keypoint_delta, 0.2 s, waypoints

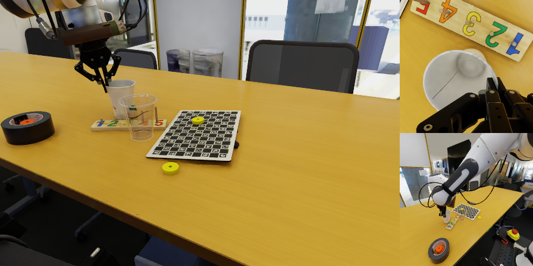R -276 229 765, 14 99 5, -91 14 -39, 6. Camera 332, 0 44 90, 100 1 0

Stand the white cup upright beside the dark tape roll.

R492441480494501499505499504
